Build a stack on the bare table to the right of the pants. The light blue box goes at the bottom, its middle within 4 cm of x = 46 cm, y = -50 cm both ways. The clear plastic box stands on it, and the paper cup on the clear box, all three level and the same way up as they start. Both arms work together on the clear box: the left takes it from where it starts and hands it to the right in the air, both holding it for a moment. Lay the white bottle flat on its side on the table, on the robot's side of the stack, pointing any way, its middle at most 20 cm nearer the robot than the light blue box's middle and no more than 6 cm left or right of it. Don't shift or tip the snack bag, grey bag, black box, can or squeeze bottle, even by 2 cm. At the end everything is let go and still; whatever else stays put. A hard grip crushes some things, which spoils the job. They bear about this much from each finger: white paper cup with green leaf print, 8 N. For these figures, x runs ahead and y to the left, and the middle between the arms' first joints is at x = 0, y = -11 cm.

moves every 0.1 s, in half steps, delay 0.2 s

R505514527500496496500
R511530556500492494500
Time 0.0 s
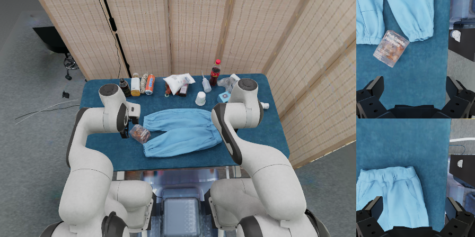C563 R564729359502600499503499400085e565645240 L435731354498600499501499400085e441646237

R518556599501484487500
R526580634498478482500
R529596659495474479500
R531604672493472478500
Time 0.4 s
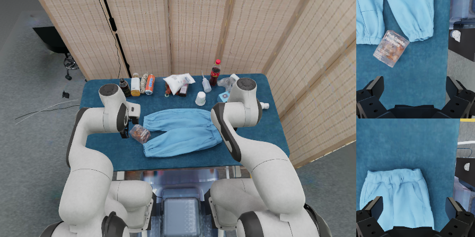C563 R565731365505600504506503400085e565643246 L435731354498600499501499400085e441646237

R531606677493472478500
R533606677493472478500
R534602676495474479500
R534600676499474480500
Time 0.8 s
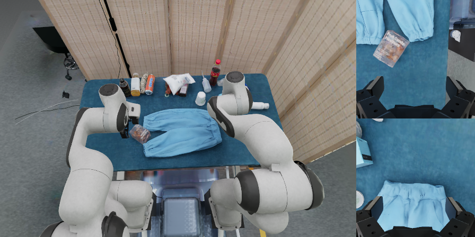C563 R570746390516598506520503402085e564638276 L435731354498600499501499400085e441646237

R532598675501474481500
R532598675503474482500
R529604670503476482500
R528610667504478484500
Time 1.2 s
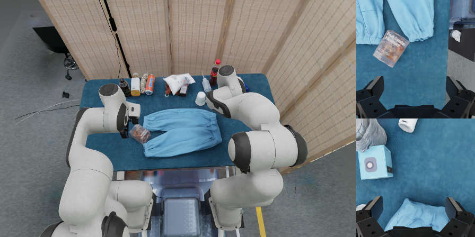C563 R574759413525596510533501406085e565642303 L435731354498600499501499400085e441646237

R528610641502486488500
R523606618501492492500
R517576579500496494500
R511544549
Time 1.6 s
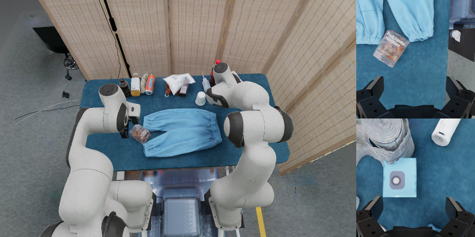C563 R577771431529595513541500409085e566651321 L435731354498600499501499400085e441646237

R506518528
R504502517
R503498510
R503500508
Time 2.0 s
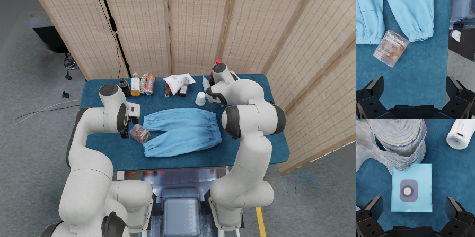C563 R578779438530595513542499409085e566657330 L435731354498600499501499400085e441646237

R503504503
R501506503
R499506502
R499506502
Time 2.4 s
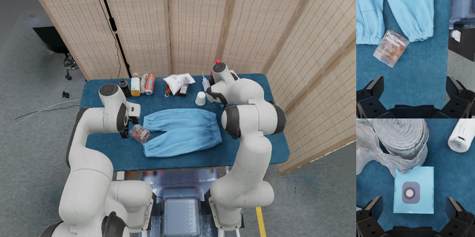C563 R579778439531594514543500410085e566657330 L435731354498600499501499400085e441646237

R500506500
R501504503
hold
hold
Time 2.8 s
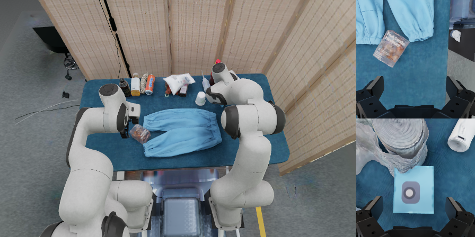C563 R579778439531594514542499409085e566658330 L435731354498600499501499400085e441646237

hold
hold
hold
hold
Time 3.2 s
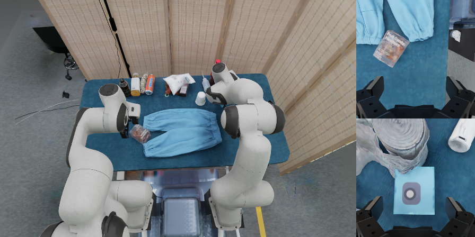C563 R579779439531594514542499409085e566658331 L435731354498600499501499400085e441646237

hold
R503520508
R506542517
R510552519
R513556518
R513552516
R514544514
R513536511
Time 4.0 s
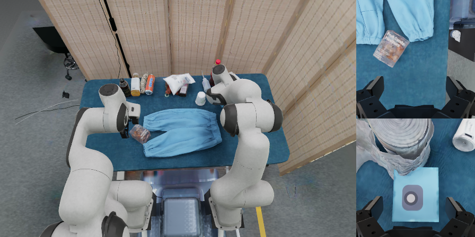C563 R580786441531594513542499409085e566662335 L435731354498600499501499400085e441646237

R513532511
R509522510
R508520507
R508518507
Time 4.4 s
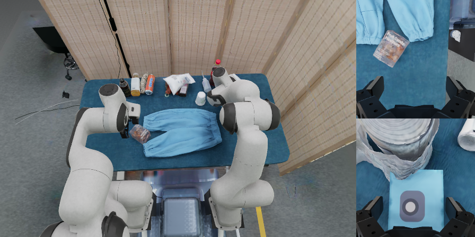C563 R582791442531594513542498409085e567665337 L435731354498600499501499400085e441646237

R506518507
R507518503
R506518500
R507518498
